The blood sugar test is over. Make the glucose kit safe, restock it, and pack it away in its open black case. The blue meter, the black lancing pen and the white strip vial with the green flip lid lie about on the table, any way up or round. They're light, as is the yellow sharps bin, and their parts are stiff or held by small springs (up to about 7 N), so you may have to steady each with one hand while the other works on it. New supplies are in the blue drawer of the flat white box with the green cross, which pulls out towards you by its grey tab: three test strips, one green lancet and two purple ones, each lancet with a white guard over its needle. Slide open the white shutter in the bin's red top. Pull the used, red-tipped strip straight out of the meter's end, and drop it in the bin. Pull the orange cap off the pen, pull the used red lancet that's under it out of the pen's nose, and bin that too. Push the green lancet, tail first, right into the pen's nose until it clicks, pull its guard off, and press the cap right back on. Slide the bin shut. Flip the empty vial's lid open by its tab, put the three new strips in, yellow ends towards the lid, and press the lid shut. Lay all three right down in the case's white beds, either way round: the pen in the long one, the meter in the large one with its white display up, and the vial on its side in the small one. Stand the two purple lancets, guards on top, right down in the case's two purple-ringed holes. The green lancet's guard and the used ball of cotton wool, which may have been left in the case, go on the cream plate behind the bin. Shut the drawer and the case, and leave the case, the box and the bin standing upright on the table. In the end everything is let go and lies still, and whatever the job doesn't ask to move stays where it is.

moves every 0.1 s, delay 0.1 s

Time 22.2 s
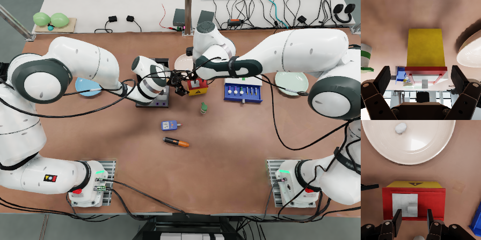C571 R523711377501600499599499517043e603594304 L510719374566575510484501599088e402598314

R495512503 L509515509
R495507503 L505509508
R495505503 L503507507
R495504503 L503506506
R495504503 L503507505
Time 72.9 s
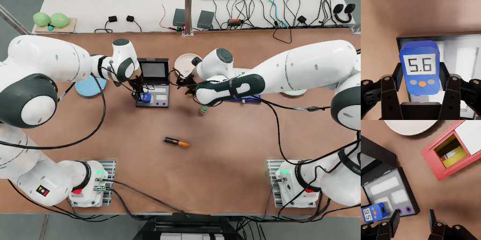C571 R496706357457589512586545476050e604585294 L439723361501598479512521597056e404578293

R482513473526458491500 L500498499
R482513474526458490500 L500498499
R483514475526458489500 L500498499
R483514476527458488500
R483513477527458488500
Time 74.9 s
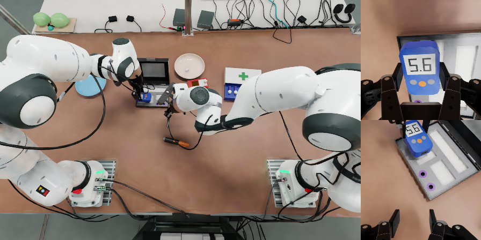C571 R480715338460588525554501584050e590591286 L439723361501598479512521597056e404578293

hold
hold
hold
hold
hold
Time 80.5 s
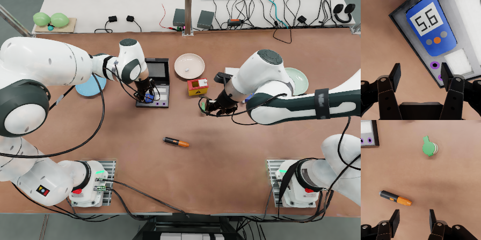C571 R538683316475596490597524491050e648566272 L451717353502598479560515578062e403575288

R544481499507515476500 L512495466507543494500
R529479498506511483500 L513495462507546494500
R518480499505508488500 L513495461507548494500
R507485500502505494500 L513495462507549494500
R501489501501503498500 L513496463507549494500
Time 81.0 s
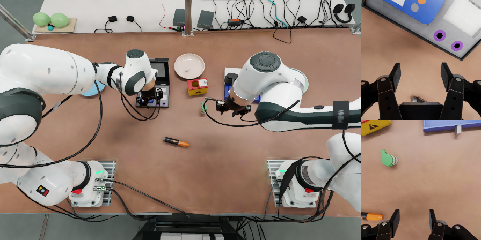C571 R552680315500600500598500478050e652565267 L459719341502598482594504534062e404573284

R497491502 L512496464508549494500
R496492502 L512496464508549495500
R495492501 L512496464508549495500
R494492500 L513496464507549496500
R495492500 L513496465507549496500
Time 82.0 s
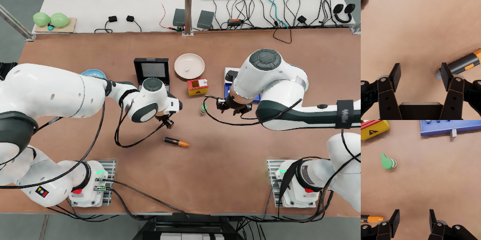C571 R551677316500600501597500477050e652565267 L477721314500600491558492419062e406571276

R499501498 L514496467507549497500
R499501498 L514496467507550497500
R499501498 L513497469507548498500
R499501498 L513498470507546498500
R500501498 L511498475506539499500
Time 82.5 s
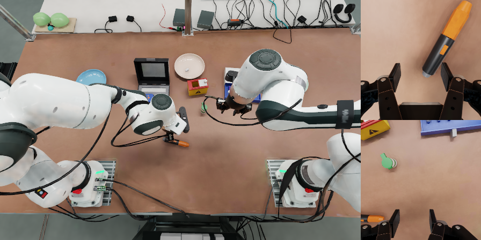C571 R551677316500600501597500477050e652565267 L485721301500600496503496400062e408571274

L509499478505534499500
L506500485504526499500
L503501490503520499500
L501501495503513499500
L499501498503508499500
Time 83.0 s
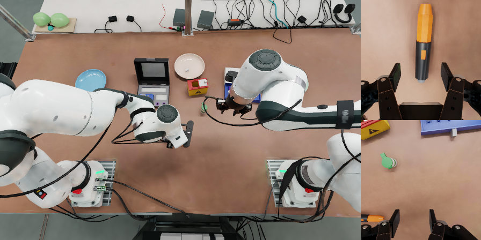C571 R551677316500600501597500477050e652565267 L488720296499600498477498403062e409571273

L499501499502505499500
L498501499502504499500
L498501499502503499500
L498501499502503499500
L498501499
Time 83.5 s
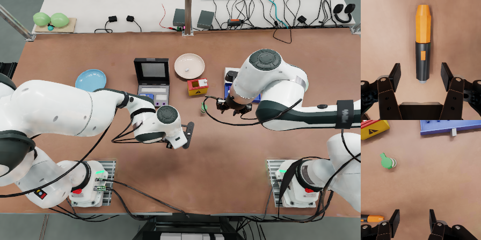C571 R551677316500600500597500477050e652565267 L488721296500600499474499403062e409571273

L498501499
hold
hold
L499499501
L499498501
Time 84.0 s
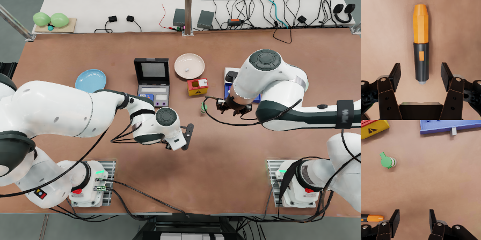C571 R551677315500600500597500477050e652565267 L488721296500600500472500404062e409571273

L499498501
L499498501
L499498501
L499498501
L499498501
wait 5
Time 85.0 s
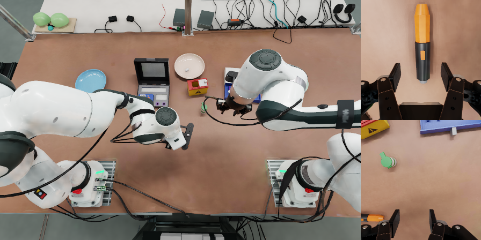C571 R551677315500600500597500477050e652565267 L488721296500600500472500404062e409571272

hold
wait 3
L500510499
L500519499
L501529499
L503537498
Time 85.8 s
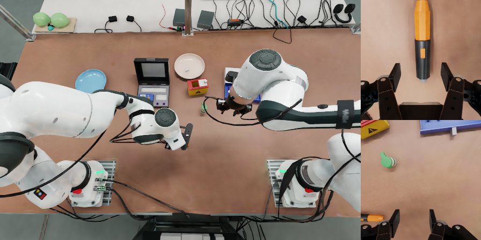C571 R551677315500600500597500477050e652565267 L486722297500600502473502404062e410571273

L505538498
L506535498
L508526498
L509518500
L510512501
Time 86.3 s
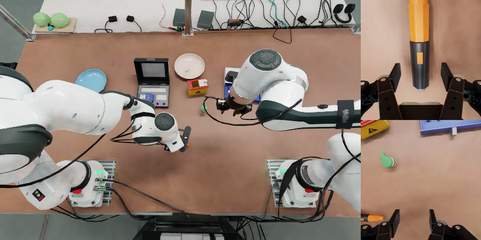C571 R551677315499600500597501477050e652565267 L485731296500600501473501404062e414574277

L510509502
L510508501
L510509501
L508509501
L506508500
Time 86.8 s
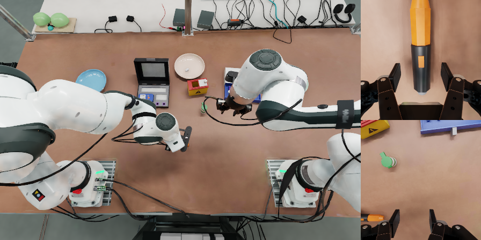C571 R551677315499600500597501477050e652565267 L487731296500600501473501404062e415575278

L504506500
L502502500
hold
L499497501
L498496501
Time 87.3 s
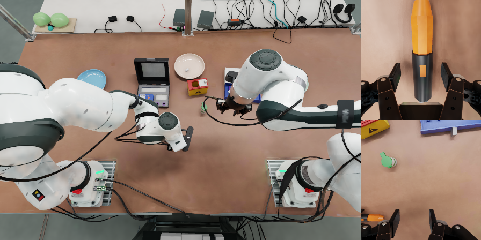C571 R551677315499600500597501477050e652565267 L488734296500600499473500404062e417577280

L498496500
L498497500
L498497500
L498497500
L498497500
L498497500
L497497500
L497497500
L497498499
L496499499
L497500499
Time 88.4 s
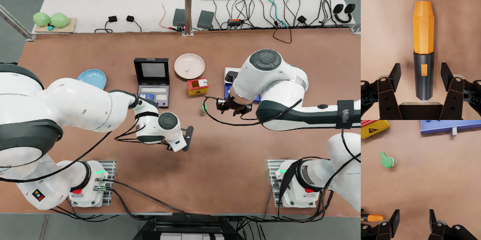C571 R551677315499600500597501477050e652565267 L488733296501600500473500404062e416577279

L498500499
hold
hold
hold
L500500500500500500460
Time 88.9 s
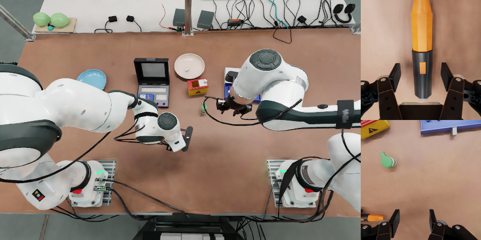C571 R551677315499600500597501477050e652565267 L487733296500600500473500404062e416577279

L500500500500500500460
L500500500500500500460
L500500500500500500460
L500500500500500500468
L500500500500500500472
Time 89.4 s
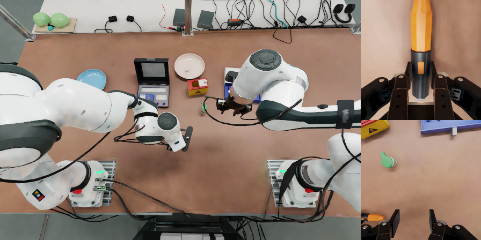C571 R551677315499600500597501477050e652565267 L487733296500600500473500404028e416576279

L500500500500500500472
L500500500500500500472
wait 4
L500488500
L500476500
L502462503498490498490
L503452505497480495490
L504458509494470492490
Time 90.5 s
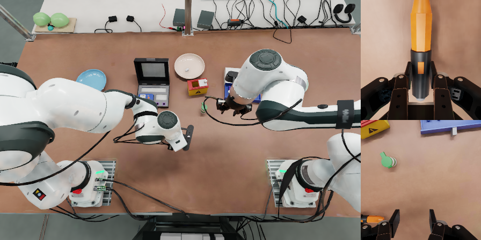C571 R551677315499600500597501477050e652565267 L490724297504600498485499401028e412573276

L503469510493463490490
L503481510490458489490
L507488510489456488490
L511492510487455488490
L513492511485455489490
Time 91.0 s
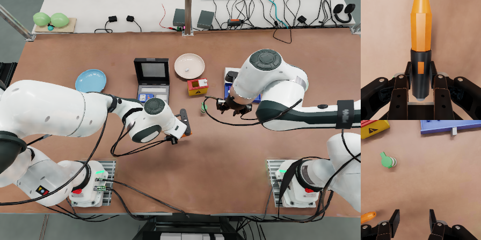C571 R551677315499600500597501477050e652565267 L491716300520598492537485408028e405569272

L514490511483455489490
L515490512482456490490
L516490512480457490490
L517490513479457491490
L520489513477457491490
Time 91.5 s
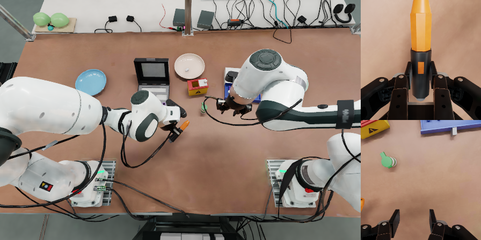C571 R551677315499600500597501477050e652565267 L493713304537592486576462448028e403569273

L523489514475458491490
L525489513472459491490
L527489511469460490490
L528490511467461491490
L529490512466462491490
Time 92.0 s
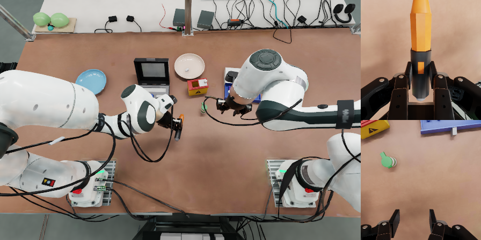C571 R551677315499600500597501477050e652565267 L496709308552583481585448506028e401569276

L529490513464463491490
L529489513464464491490
L529489514462465492490
L528489515461466492490
L528489517460467493490
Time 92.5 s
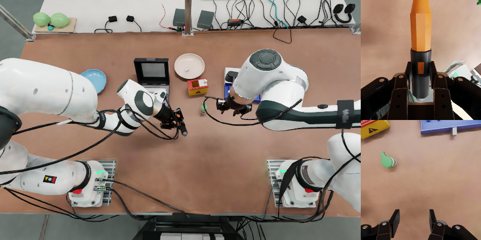C571 R551677315499600500597501477050e652565267 L501706310565572475570457558028e399571281

L527489518459468493490
L527489519458470493490
L527488519457471493490
L527488520456472494490
L527488521455473495490
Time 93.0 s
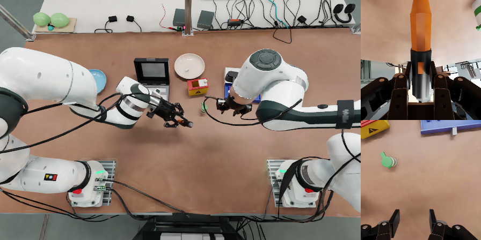C571 R551677315499600500597501477050e652565267 L505702314577555469537501593028e397574289

L527488521455475495490
L526488522454476495490
L526488522453478495490
L525488523452479495490
L525488524452481496490
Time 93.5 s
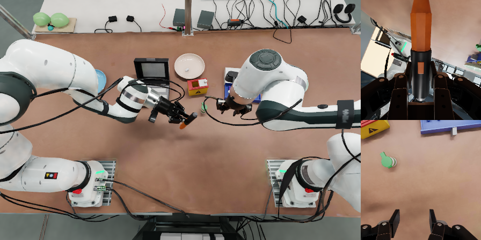C571 R551677315499600500597501477050e652565267 L510698317586537464512553584028e395579298

L524488525452482496490
L524488525451484496490e490537543
L523488525450485496490e489538542
L522489525452487496490
L522489525453489496490
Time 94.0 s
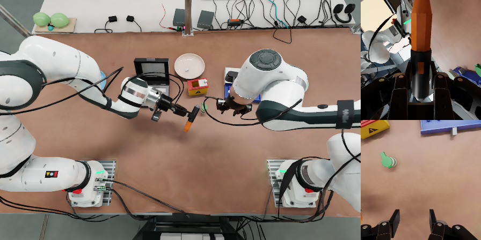C571 R551677315499600500597501477050e652565267 L514694321591518462499592540028e392587308

L520490524460492496490
L519491522465494496490
L515493520474495496490
L512495517480496496490
L509497515487497496490
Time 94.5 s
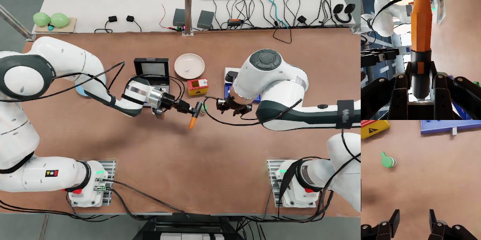C571 R551677315499600500597501477050e652565267 L518692324593506463496600507028e391593314

L507498513492497496490
L507498512495497496490
L506498512497498496490
L506498512497498495490
L506498512497498495490
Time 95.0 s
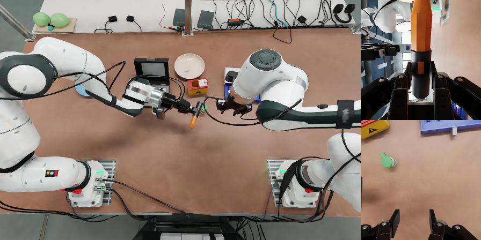C571 R551677315499600500597501477050e652565267 L518691324593504463497600502028e391595315

L505500511498498496490
L504502508498498497490
L502502504
hold
hold
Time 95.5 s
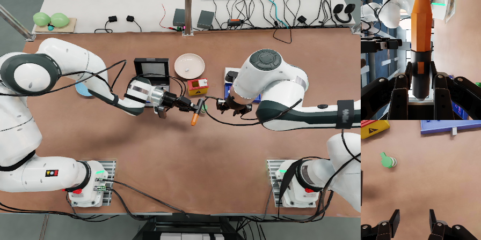C571 R551677315499600500597501477050e652565267 L520691327594499465500600498028e390598318

L499498499
L499498498
L499498498
L499498498
L499499498
L499499498
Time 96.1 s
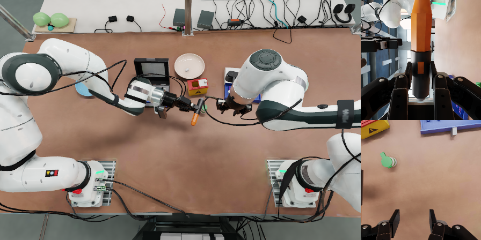C571 R551677315499600500597501477050e652565267 L520691328594499465501600499028e390599318

L499499498
L499499498
L499499498
L499499498
L499500497
L499500498
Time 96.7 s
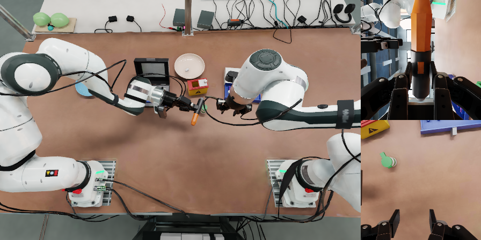C571 R551677315499600500597501477050e652565267 L520691327594499465501600500028e390598318

hold
hold
hold
hold
hold
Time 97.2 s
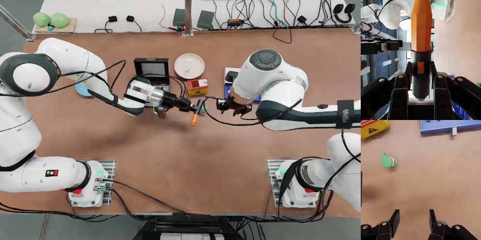C571 R551677315499600500597501477050e652565267 L519691327594500465500600500028e390598317

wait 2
R499501500e498500501
R496502499499500500500e496500503
R493504497498500499500e492500507
R488506495496501499500e488501511
R483508493495501499500e482501515
R478508493495502499500e477502516
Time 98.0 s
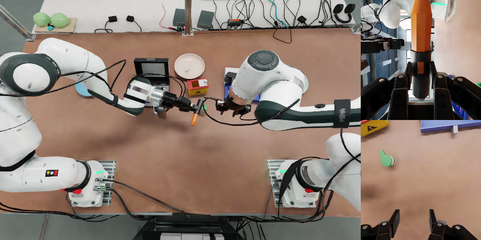C571 R549680314500600497597500477050e649565270 L520691327594499465500600500028e390598317

R474509492495503498500e471502515
R472509492495504497500e467502513
R471509493496505496500e463502510
R471508494498506495500e460502506
R471506495499507495500e460501501
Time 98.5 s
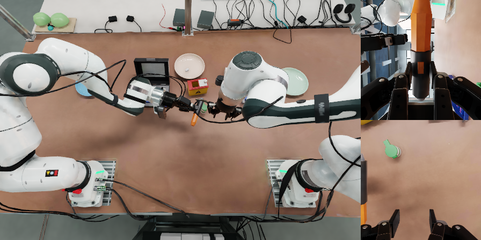C571 R541683312500600491597498476050e642566275 L520691327594499465500600500028e390598317

R471503496500507495500e460501495
R472499497502507495500e462500490
R473495498503507495500e464500485
R474490497504507496500e468499481
R476486497505506496500e472498478
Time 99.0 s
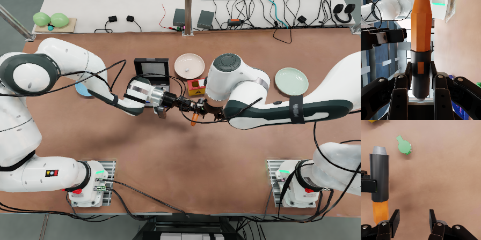C571 R528683312501600493596497471050e630567274 L520691327594500465500600500028e390598317

R479482496505506497500e477498476
R483481495505506497500e482498476
R487481494504506498500e487498478
R492484493503506498500e491498481
R498489493501505498500e494498485
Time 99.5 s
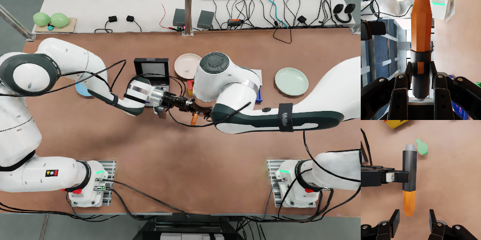C571 R516674313497600501595503468050e624566269 L520691327594500465500600499028e390598317

R504496493499505497500e496499490
R509502493498504496500e497499494
R511506493497504495500
R512508492497504495500
R513509491497504495500
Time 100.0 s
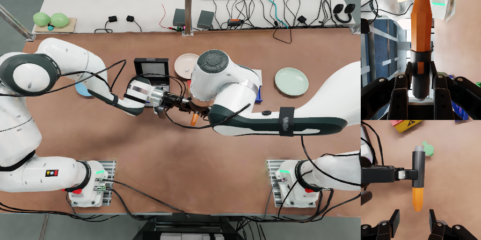C571 R514671313496600503594505467050e623566266 L520691327594500465500600499028e390598317

R513510491497503495500
R513510491497503495500
R511509492497503496500
R507507494498502498500
R504506496
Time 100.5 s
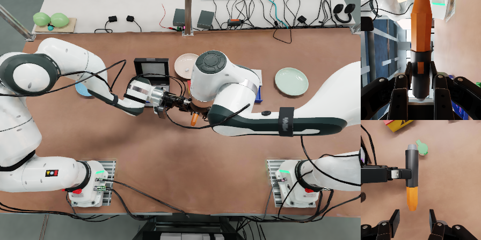C571 R517673311500600501594500465050e622566266 L520691327594500465500600499028e390598317

R502505498
R501503500
hold
hold
hold
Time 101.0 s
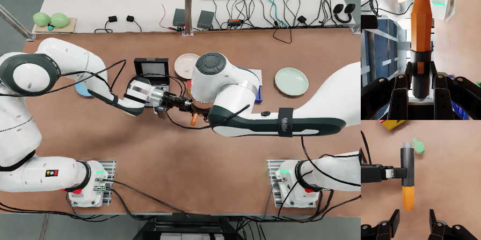C571 R518674311501600500593499464050e622566266 L520691327594500465500600499028e390598317

hold
hold
hold
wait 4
R497510503
R494519506
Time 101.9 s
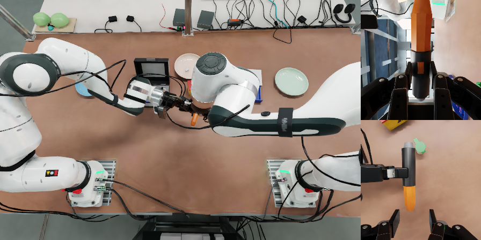C571 R518674311500600501593500464050e622567268 L520691327594500465500600499028e390598317

R490533509
R487545511499499500500
R487548507497499500500
R488548504496499501500
R490540502497499500500
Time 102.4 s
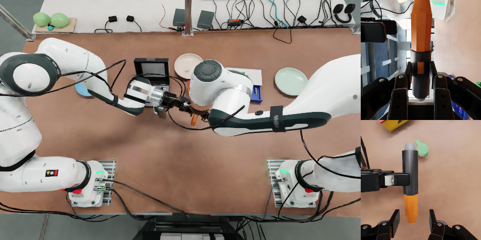C571 R516687314500600500593500464050e621569276 L520691327594500465500600499028e390598317

R492531501
R493519501
R494511501
R495506502
R495504503
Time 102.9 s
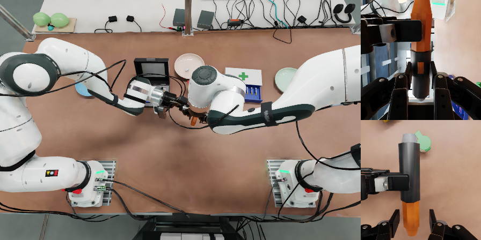C571 R515692313500600498593500464050e619572283 L520691327594500465500600499028e390598317

R496504503
R496504504
R495504503
R495504501
R495502501
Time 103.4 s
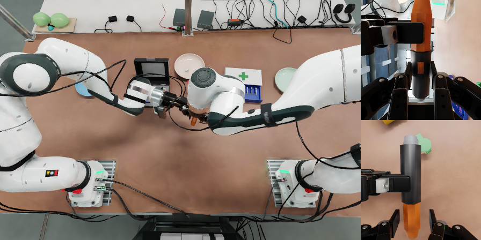C571 R515693314500600500594500465050e619573283 L520691327594500465500600499028e390598317

R497501501
R498499501
hold
R501498500
R502498500
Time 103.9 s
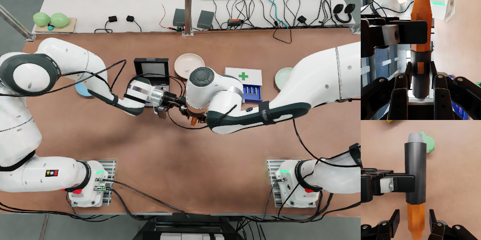C571 R514693314500600499594500465050e618574286 L520691327594500465500600499028e390598317

R503499499
R503499499
R503499499
R503499499
R502499500
R502499500
R502499500
R502498500
R501498500
R501498500
R501498500
R501499500500500500460
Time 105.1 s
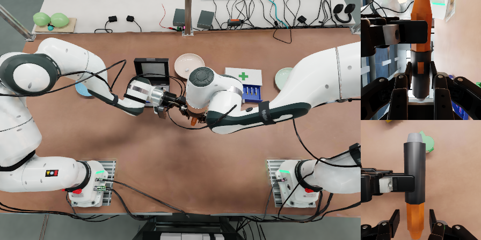C571 R514693314500600499594500465050e618574285 L520691327594500465500600499028e390598317

R501499500500500500460
R501499500500500500460
R501500500500500500467
R500500500500500501474
R500500500500500501475
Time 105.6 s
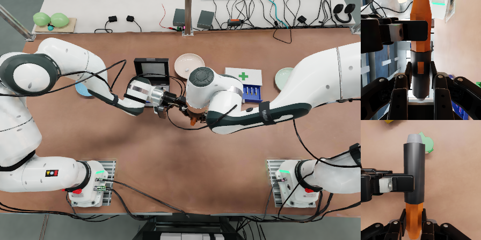C571 R514693314500600500594499465025e618573285 L520691327594500465500600499028e390598317

R500500500500500501475
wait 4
R496500489
R492500478
R487500465
R482500454
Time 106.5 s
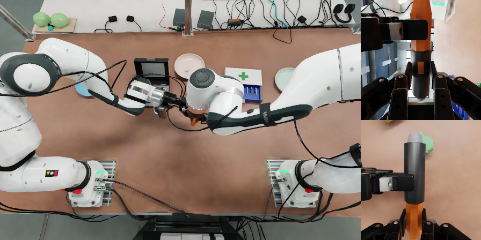C571 R514693312500600500594500465025e618573284 L520691327594500465500600499028e390598317

R478500445 L499500502
R478501443 L499500502
R502518455
R526535467
R552552483
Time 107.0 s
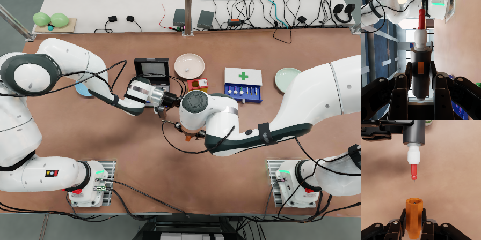C571 R511698291499600499594501466025e616572281 L520691327594500465500600499028e390598317

R568561493
R573561498
R573559500
R558554501
R544550501
